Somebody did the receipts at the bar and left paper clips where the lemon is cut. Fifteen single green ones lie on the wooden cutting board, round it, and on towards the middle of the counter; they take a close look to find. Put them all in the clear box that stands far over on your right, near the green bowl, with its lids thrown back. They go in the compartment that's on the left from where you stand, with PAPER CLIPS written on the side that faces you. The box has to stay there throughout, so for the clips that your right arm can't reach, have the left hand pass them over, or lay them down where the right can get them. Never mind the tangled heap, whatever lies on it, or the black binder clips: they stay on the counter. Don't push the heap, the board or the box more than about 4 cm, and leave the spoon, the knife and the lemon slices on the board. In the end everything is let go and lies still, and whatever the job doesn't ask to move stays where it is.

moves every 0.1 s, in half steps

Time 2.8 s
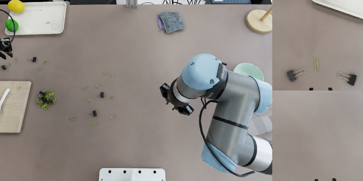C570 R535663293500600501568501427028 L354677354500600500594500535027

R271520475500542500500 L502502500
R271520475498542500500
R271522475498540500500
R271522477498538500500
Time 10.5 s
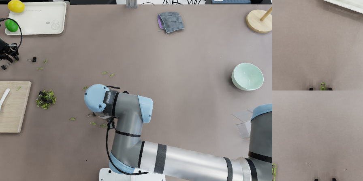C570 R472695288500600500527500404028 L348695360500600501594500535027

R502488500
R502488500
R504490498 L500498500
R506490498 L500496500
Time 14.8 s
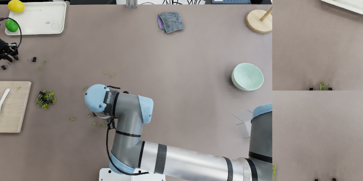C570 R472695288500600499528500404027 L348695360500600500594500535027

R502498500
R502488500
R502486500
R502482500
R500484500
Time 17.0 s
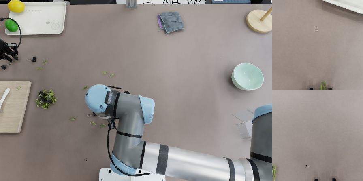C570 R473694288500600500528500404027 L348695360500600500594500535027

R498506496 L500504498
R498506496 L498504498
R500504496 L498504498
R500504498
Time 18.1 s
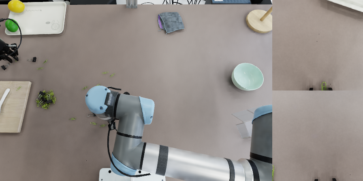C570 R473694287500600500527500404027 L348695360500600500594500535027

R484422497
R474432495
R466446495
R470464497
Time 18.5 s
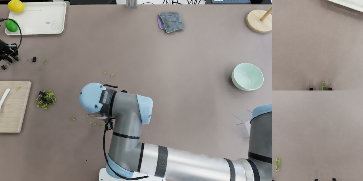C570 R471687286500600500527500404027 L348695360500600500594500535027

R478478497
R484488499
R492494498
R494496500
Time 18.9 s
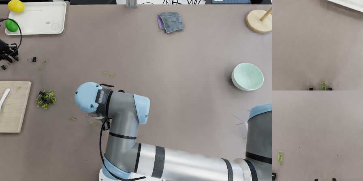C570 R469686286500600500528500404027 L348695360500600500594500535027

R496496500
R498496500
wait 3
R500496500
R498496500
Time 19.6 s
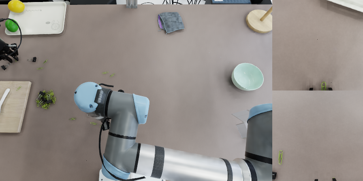C570 R469685286500600500527500404027 L348695360500600500594500535027

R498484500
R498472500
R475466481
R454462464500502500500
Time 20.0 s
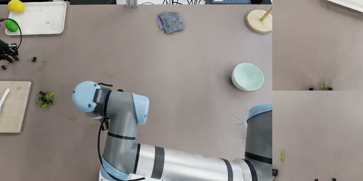C570 R468683285500600500527500404027 L348695360500600500594500535027

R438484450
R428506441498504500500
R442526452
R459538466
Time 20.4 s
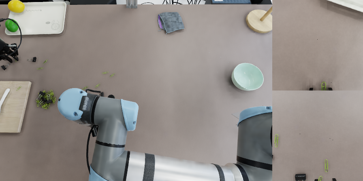C570 R460682279499600500526500404027 L348695360500600500594500535027

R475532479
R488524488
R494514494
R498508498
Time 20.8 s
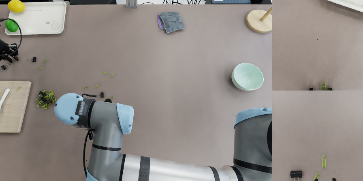C570 R458685277499600499526500403027 L348695360500600500594500535027

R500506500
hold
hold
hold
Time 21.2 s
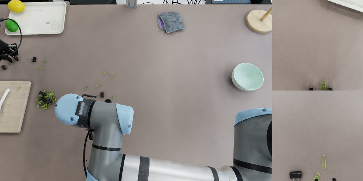C570 R458686277500600499526500403027 L348695360500600500594500535027

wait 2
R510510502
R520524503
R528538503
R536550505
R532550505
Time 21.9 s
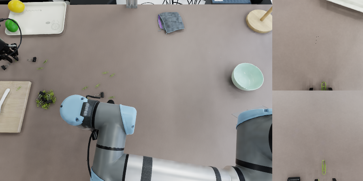C570 R460689277499600499526500403027 L348695360500600500594500535027

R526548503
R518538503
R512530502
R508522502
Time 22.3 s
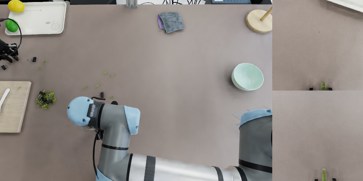C570 R462693278499600499526500403027 L348695360500600500594500535027

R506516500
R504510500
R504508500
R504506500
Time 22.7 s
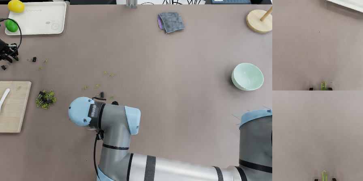C570 R463694278499600499526500403027 L348695360500600500594500535027

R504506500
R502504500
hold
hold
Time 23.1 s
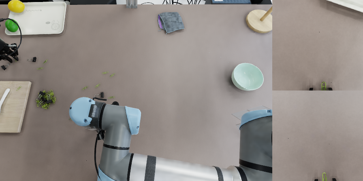C570 R463695278500600499526500403027 L348695360500600500594500535027

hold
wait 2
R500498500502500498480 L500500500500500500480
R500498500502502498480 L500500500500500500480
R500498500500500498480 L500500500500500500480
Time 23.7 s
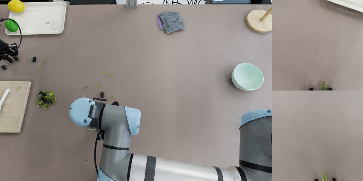C570 R463695278500600500526500403021 L348695360500600500594500535023

hold
R498488498500500500493 L500484500500500500488
R498476498 L500466500
R502446500500496502500 L516430495
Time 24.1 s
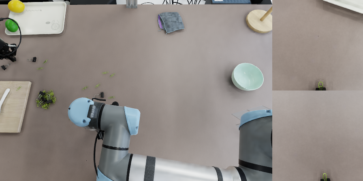C570 R463695278501600500525499403007 L348694360500600500594500535007

R506418500500492502500 L530398491
R538402496500484502500 L577392477
R572396497500478500500 L621398463500502500500
R610408494500472500500 L662424449
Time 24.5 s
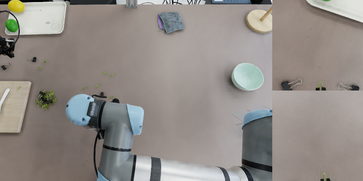C570 R467684277500600500531500405007 L356682358500600501594500535007

R642424490500468500500 L692452438
R664446489500464500500 L707474432498504500500
R678462487500462500500 L717488429
R684476487500460502500 L721496429
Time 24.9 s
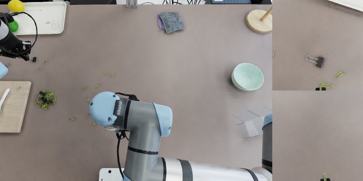C570 R485677275501600500544499410007 L379677351500600500594500534007

R688482484500456502500 L725498429500504500500
R688486484500454502500 L725502427
R690488484500452500500 L725502427500504500500
R688488484500450500500 L727502427
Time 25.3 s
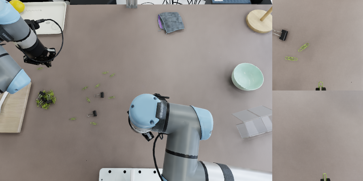C570 R507675273500600499560499420007 L406677342500600500595500533007

R688488484500448500500 L727502427500506500500
R688488484500448502500 L727502427
R688486484500446502500 L727502427
R688486484500446502500 L725502427500504500500
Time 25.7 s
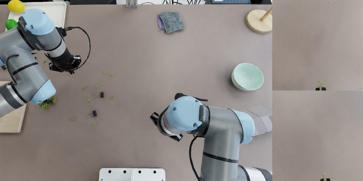C570 R530674271501600499576499435007 L433678334500600500595500531007

R688486484502446502500 L725502427500504498500
R688486484502444502500 L725502427500506498500
R688486484502444502500 L725504427
R688486484500444500500 L725504427
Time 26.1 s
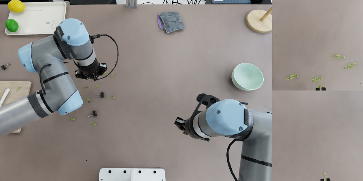C570 R552673269500600500589500454007 L460678326500600500596500529007

R688486484500446500500 L725502427500504500500
R688486484500446500500 L725502427
R688486484500448502500 L725502427500504500500
R687486482500448502500 L725502427
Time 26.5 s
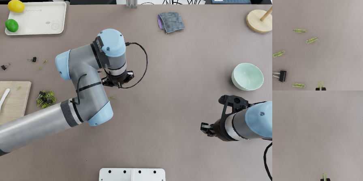C570 R575673267501600500597499475007 L486678318501600500596499528007

R687486482500450502500 L725502427500504500500
R685486482500450502500 L725504427
R685486482500452500500 L725506427500504500500
R677488483500454500500 L721520429
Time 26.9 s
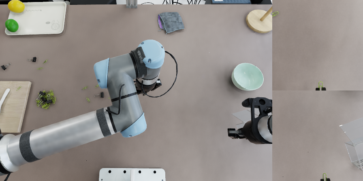C570 R597671265500600500600500496007 L513679310500600500597500526007

R669488483500458500500 L715532429
R650490486500460500500 L678558441500504500500
R630492487500464500500 L640578452
R600494490500466500500 L593578466
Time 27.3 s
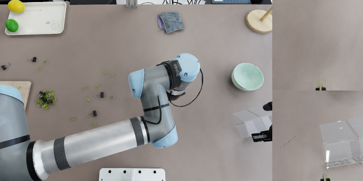C570 R615670263500600500599500513007 L535685303500600500597500525007

R574494493500470500500 L555572478
R548496496500478502500 L529550487
R530496499500486502500 L516532491
R516498499500492502500 L510516494
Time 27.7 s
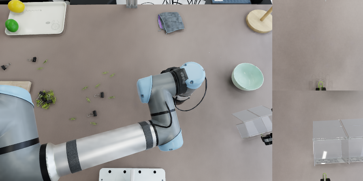C570 R622670262500600500597500523007 L540692301500600500597500524007

R510498500 L506508494
R506498500 L506504496
R504498500 L504502496
L504500496
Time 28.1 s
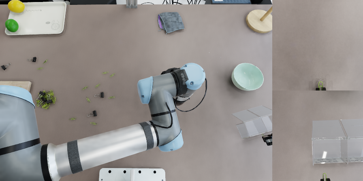C570 R623670262500600500597500524007 L540693301500600500597500524007

L502500498
L502498498
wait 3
R501502516
R503504534500498498500
R508530556
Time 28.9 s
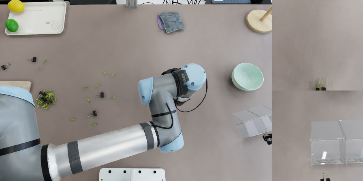C570 R623670263500600500597500524007 L541693301500600500597500524007

R509554574500496500500
R509584564
R506608548
R501600530
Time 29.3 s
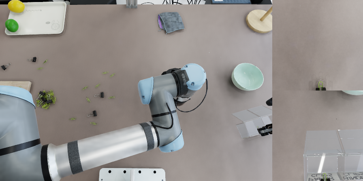C570 R625677271500600500597500525007 L541693301500600500597500524007

R499586516
R498560506
R496538502
R496520500
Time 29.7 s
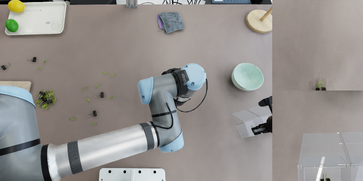C570 R625687273500600500597500526007 L541693301500600500597500524007

R496510500
R496504500
R496502500
hold
hold
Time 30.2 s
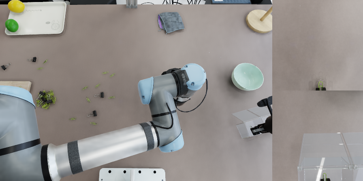C570 R625688273500600500597500526007 L541693301500600500597500524007

hold
hold
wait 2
R502498500500500500511 L500500500500500500511
R502496500500500500511 L500498500500500500511
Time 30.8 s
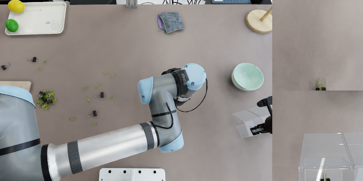C570 R625688273500600500597500526007 L541693301500600500597500524007

R502482500500500500511 L500482500500500500511
R502470500500500500511 L500468500500500500511
R500432500500498500500 L482434501500504500506
R498402500500496500500 L466408499500506500500
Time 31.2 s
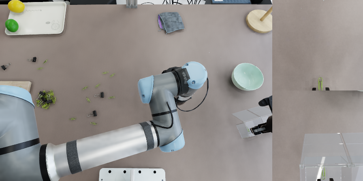C570 R624684273500600500597500526018 L540689301500600500597500524018

R466392503500490500500 L414404499500510500500
R434392505500484500500 L370410499500514500500
R384420509500476500500 L326434499500516500500
R344446512500472500500 L298456498500518500500
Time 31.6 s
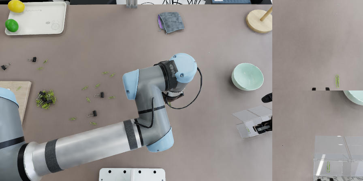C570 R618672273500600500595500532018 L527679301500600500598500519019

R312472516502468500500 L282474499500520500500
R292490516502464500500 L274486497500522500500
R284500515500460500500 L270492497500524500500
R278504515500458500500 L268494497500524500500
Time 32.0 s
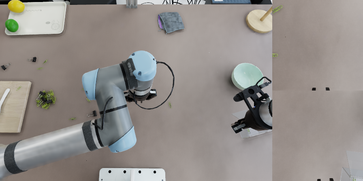C570 R594671275500600500589500545018 L500677301500600500599500510019

R276506515500456500500 L268494497500526500500
R276508515500454500500 L268494497500526500500
R278512515500452500500 L268494497500528500500
R278512515500452500500 L270494497500528500500
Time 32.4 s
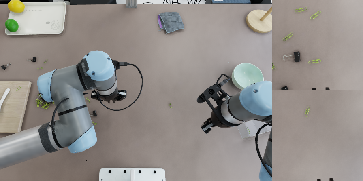C570 R567672278500600500579500561018 L472677301500600500600500499019

R278512515500450498500 L270494497500530500500
R278512515500448498500 L270494497500530500500
R278510515500448498500 L270496497500530500500
R276510515500446500500 L272496497500530500500
